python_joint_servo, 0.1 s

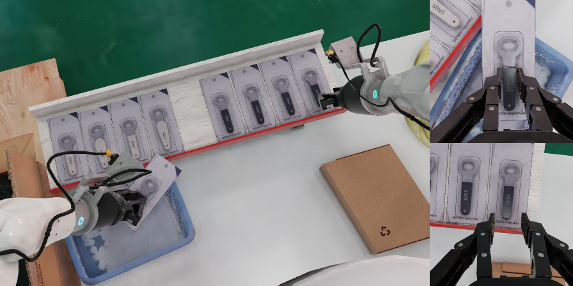R joints -71 47 87 77 -104 -64 119, 552 -278 171, 39 6 -92, 10 -99 -2, 34. L joints 75 -43 -89 -79 83 62 -67, 446 181 145, 18 -34 -92, -78 -62 8, 20. Camera 226 73 1201, 27 -7 -96, -27 -96 0
right.servo_j([-1.233, 0.821, 1.525, 1.343, -1.813, -1.120, 2.076])
right.gripper.move(0.034)
left.servo_j([1.301, -0.753, -1.557, -1.376, 1.446, 1.086, -1.166])
left.gripper.move(0.020)

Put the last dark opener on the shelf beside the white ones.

left.servo_j([1.280, -0.823, -1.538, -1.387, 1.508, 1.060, -1.346])
left.gripper.move(0.000)
